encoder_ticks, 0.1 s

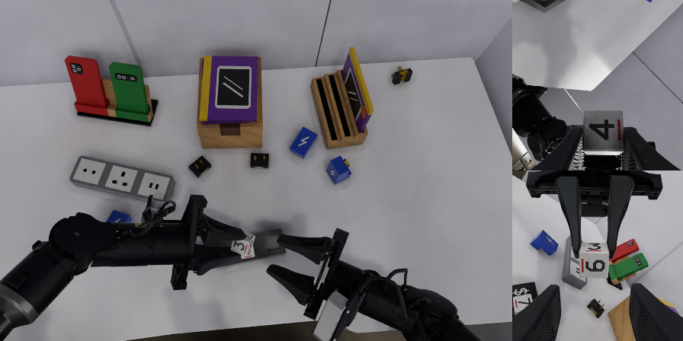R joints 20 59 -16 -57 -49 -3, 200 -80 195, 49 87 -11, 70 -31 64, 47. L joints -31 83 -55 -71 50 -37, 225 -9 199, 4 -88 -47, 71 -31 63, 25. Camera 100 -34 799, 37 -3 -93, -7 -100 0
2273,2725,1869,1402,1493,2019,47,1693,2987,1421,1235,2622,1626,25

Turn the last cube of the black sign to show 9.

2273,2725,1869,1402,1493,2019,48,1692,2987,1422,1233,2624,1630,14
